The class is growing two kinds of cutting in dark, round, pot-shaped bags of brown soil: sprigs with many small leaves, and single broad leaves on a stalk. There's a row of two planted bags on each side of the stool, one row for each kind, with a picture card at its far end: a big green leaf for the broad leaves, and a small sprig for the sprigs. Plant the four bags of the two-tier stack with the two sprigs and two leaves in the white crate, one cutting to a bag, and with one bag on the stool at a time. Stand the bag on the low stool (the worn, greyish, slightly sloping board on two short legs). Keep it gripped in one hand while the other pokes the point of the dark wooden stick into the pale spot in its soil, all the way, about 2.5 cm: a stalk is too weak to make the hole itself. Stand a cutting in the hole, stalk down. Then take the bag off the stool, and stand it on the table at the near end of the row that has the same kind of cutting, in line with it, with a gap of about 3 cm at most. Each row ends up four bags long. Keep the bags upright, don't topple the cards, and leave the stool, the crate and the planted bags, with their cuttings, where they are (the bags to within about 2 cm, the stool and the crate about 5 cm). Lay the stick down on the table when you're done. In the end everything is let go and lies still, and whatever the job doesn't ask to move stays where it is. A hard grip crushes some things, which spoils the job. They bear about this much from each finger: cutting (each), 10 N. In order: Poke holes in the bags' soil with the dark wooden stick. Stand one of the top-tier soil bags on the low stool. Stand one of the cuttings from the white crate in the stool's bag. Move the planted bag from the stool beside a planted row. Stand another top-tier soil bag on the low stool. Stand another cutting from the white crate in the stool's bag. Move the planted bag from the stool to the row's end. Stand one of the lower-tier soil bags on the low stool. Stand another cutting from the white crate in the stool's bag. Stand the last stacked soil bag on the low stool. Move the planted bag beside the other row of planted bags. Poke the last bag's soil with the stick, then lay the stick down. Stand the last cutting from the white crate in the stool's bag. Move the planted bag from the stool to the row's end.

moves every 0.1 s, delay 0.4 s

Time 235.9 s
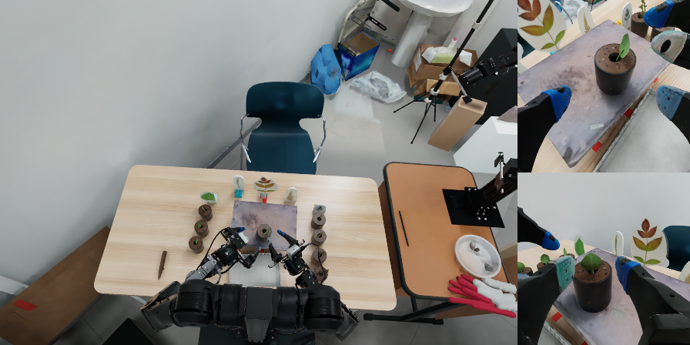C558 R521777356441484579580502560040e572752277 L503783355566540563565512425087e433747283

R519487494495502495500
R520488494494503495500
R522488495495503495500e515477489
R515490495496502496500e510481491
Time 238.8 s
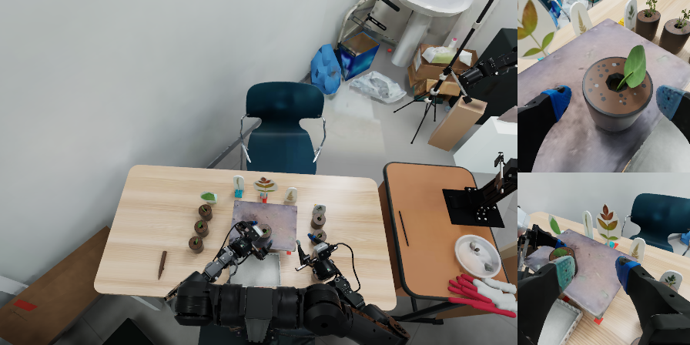C558 R546763349452513587588500548040e593725264 L515793365565541564565513425081e446755292

L500501499500500500487
L500491499
L499481499
L488478491500496499490
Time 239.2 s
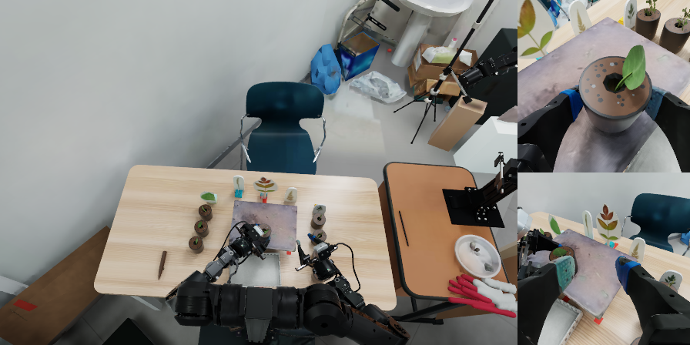C558 R546763349452513587588500548040e593725264 L515793365565541564565512425058e447755293

L477481484501492497490
L473487480500492497490
L473491479500493497490
L471490482501492497490
L468492481501491498490
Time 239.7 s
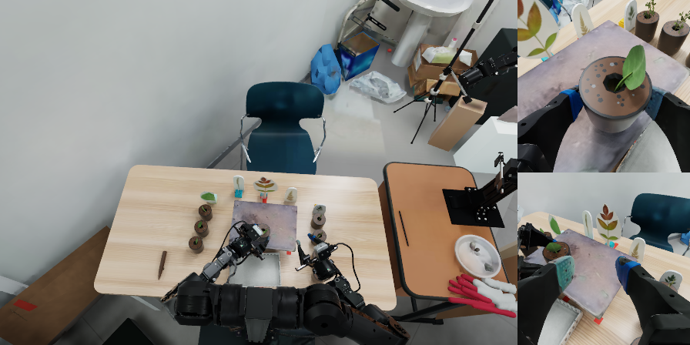C558 R546763349452513587588500548040e593725264 L512789363563542565567512427058e443754290

L480494488501494498490e491490480
L480496489501495498490e493490481
L473496489501493497490
L466500484500491498490
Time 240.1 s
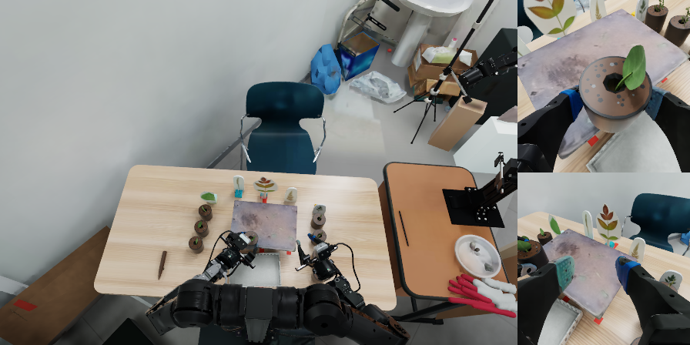C558 R546763349452513587588500548040e593725264 L500787354556542571575510435058e435749280

L477499491501494499490
L478500493501495499490
L471501493502493498490
L463507490500491499490
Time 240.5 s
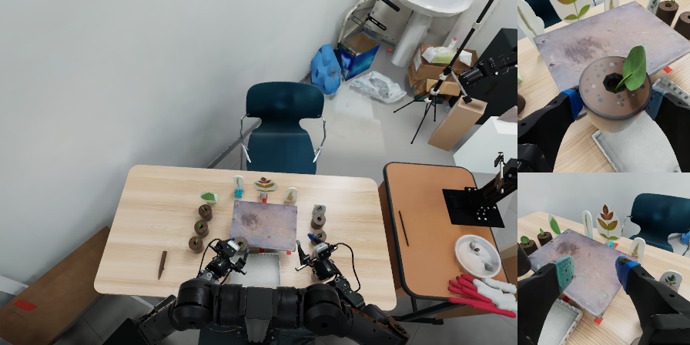C558 R546763349452513587588500548040e593725264 L490788349551542575581507441058e431744272

L476506493500494500490
L476506496501494500490
L470506497502493498490
L463512495500492499490
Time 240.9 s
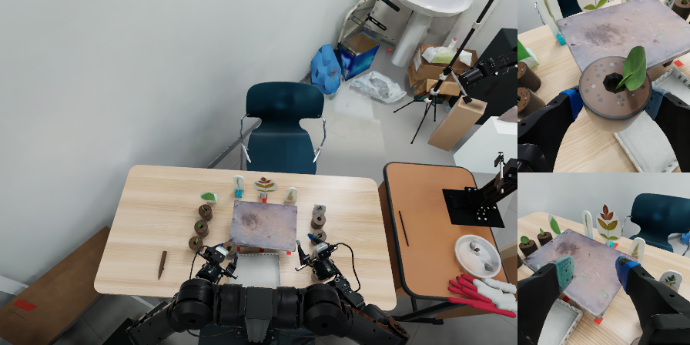C558 R546763349452513587588500548040e593725264 L480789345545541579586506449058e428739268

L475508497500495500490
L477508499501495500490
L472510500501494499490
L463516499500492499490
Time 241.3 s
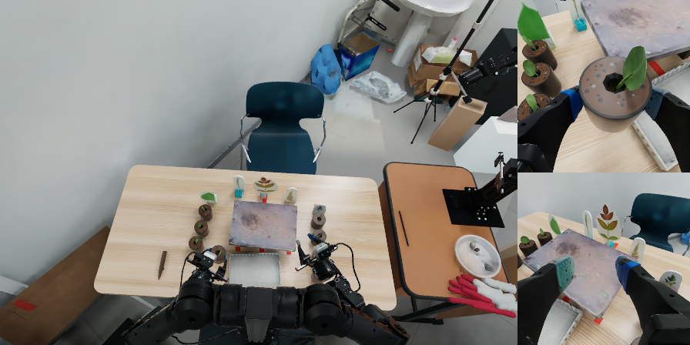C558 R546763349452513587588500548040e593725264 L469793343538541583590504457058e426736265

L476509500501495499490
L477509502501495499490
L474511505502494498490
L465517505501492500490
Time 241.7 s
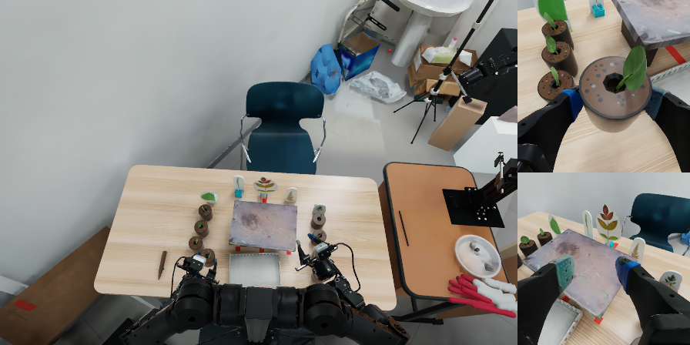C558 R546763349452513587588500548040e593725264 L459798341532542585593503464058e426736264

L470523504501493500490
L476528504501495499490
L489518503
L495513502
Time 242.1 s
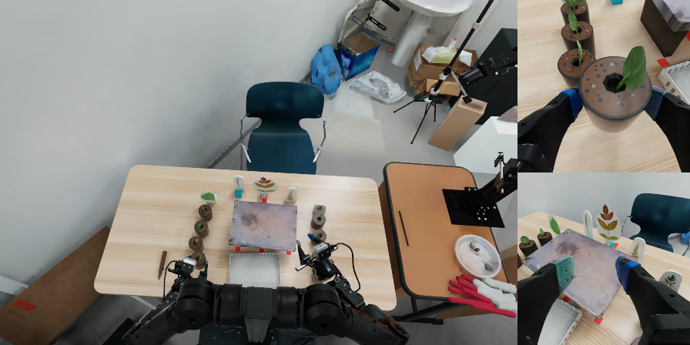C558 R546763349452513587588500548040e593725264 L449805341526542587596501470058e428738265

L498512503
L499509503502499500525
L498502503501499500525
L499499502501500500518
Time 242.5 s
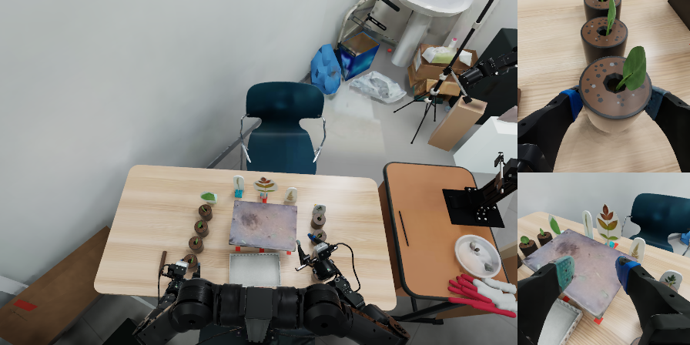C558 R546763349452513587588500548040e593725264 L442814341521543588597501476058e432744269

hold
hold
hold
hold
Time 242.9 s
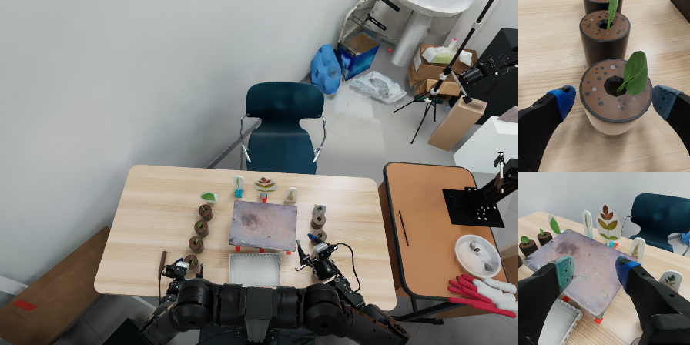C558 R546763349452513587588500548040e593725264 L442817342521541589597501476080e434747271

L499494492
L497489483
L492478470
L489469464
L492460469
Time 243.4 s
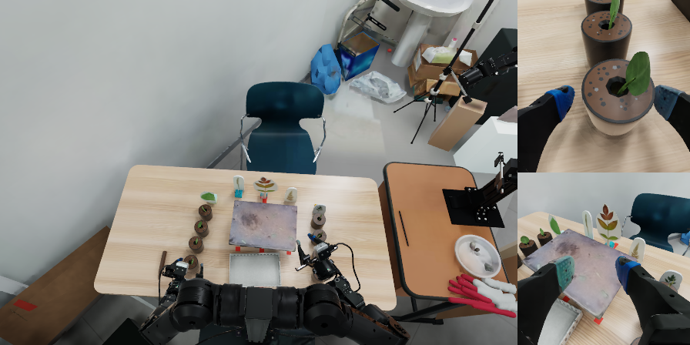C558 R546763349452513587588500548040e593725264 L442816342522541589597501476081e434746270

L495454478e482454478
L498460489e487463486
L499471494
L499486498
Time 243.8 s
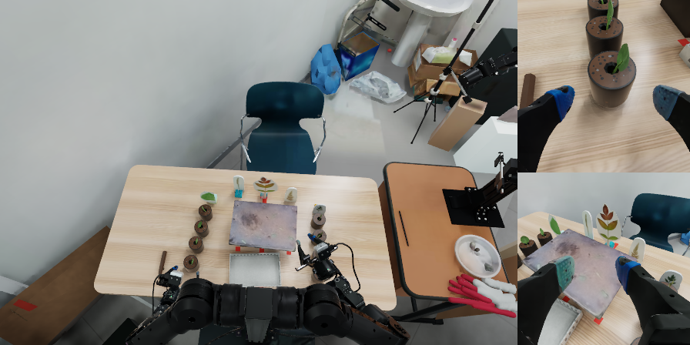C558 R546763349452513587588500548040e593725264 L439808331521541588597501476081e428737262

L499495500
L498499501
L498499501
L498499501
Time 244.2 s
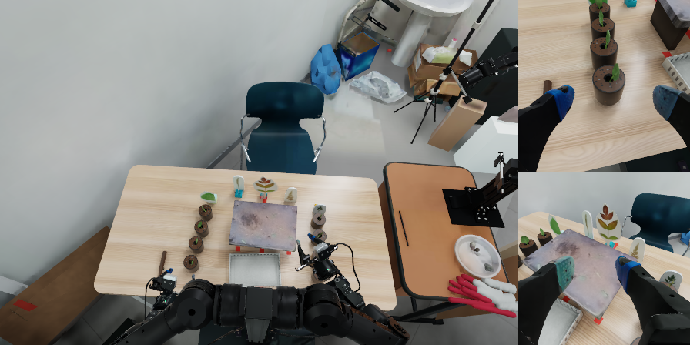C558 R546763349452513587588500548040e593725264 L438794326522541589597500476081e423724257

L498499501
L498499501
hold
hold
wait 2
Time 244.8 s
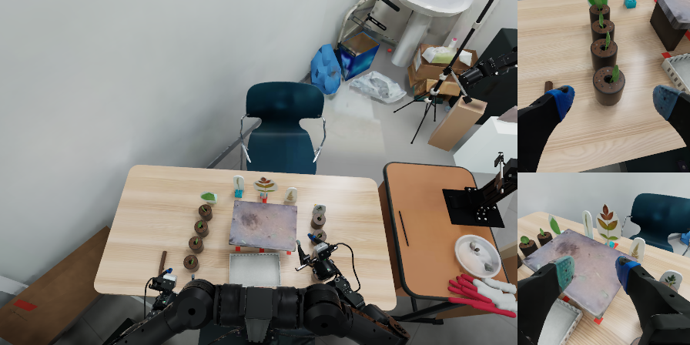C558 R546763349452513587588500548040e593725264 L438794326522541589597500476081e423723257

hold
hold
hold
hold
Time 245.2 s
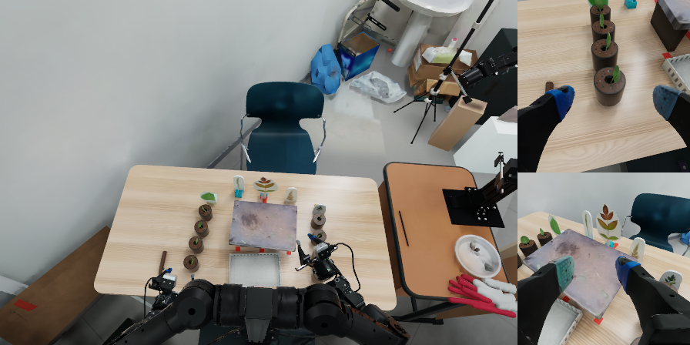C558 R546763349452513587588500548040e593725264 L438794326522541589597501476081e423723257

hold
hold
hold
hold
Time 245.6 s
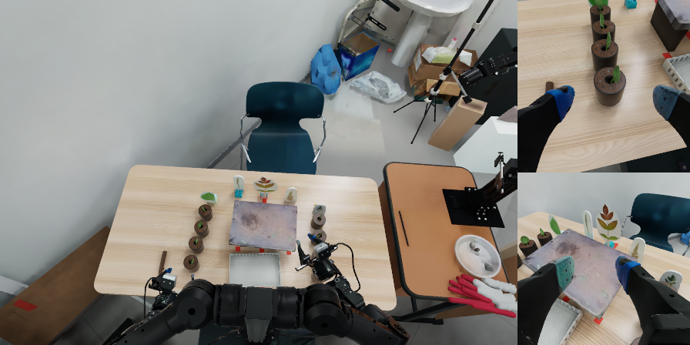C558 R546763349452513587588500548040e593725264 L438794326522541589597501476081e423723257

hold
hold
hold
hold
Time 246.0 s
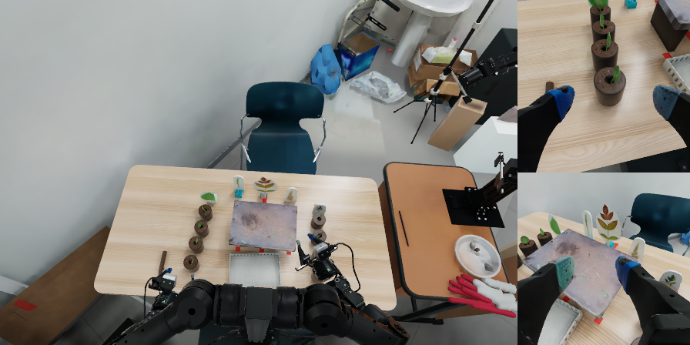C558 R546763349452513587588500548040e593725264 L438794326522541589597501476081e423723257

done
